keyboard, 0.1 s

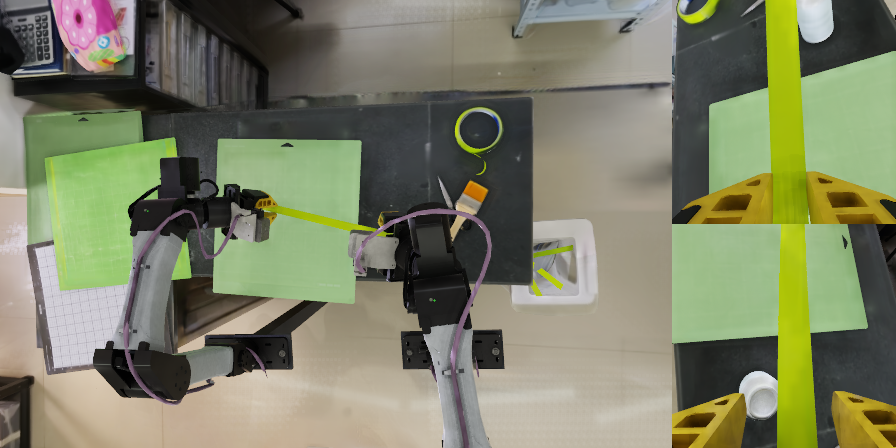R -89 864 -38, -57 78 27, 14 -23 96, 45. L -312 899 11, 72 69 6, -16 24 -96, 16. Camera 1055, -20 98 -2, 98 20 0

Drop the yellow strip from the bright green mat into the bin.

R> a2 f2 w1 x1 L> x4
